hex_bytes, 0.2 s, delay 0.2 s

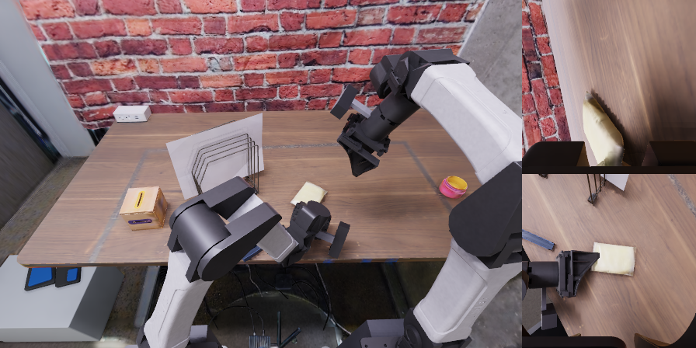R 235 414 429, -36 91 20, 47 -1 88, 59. L 115 610 453, 39 47 79, -22 88 -41, 14. Camera 630, -1 72 70, 100 1 0

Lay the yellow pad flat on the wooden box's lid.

80080080080080080035F8047DD7EE8008007F6FFF
